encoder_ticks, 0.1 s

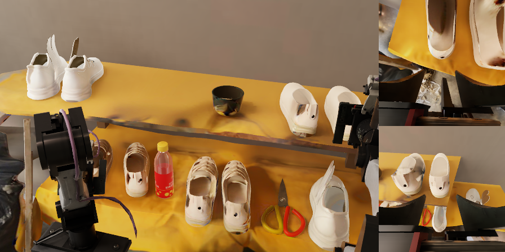R joints -4 41 36 -3 -11 -1, 306 -302 321, 98 11 -14, 11 -99 -1, 86. L joints 36 64 6 12 14 14, 203 416 41, 69 20 -69, 28 -96 0, 86. Camera -592 -130 827, 82 23 -52, 27 -96 0
2001,2515,2459,2013,1928,2034,86,2463,2774,2112,2188,2213,2209,86

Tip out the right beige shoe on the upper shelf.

2002,2524,2484,2000,1929,2035,87,2463,2774,2112,2188,2213,2209,87
